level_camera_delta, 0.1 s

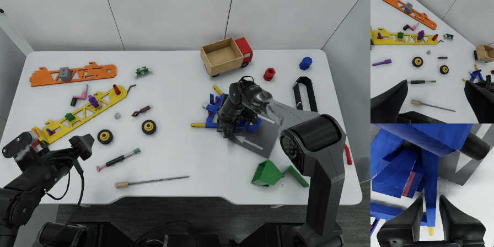R 106 833 354, -18 98 -4, -5 -5 -100, 25. L -272 590 196, 11 72 69, 83 -45 33, 89. Camera 847, -2 92 40, 100 2 0

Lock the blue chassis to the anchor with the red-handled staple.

R502496501500501500501 L500500500500500500501
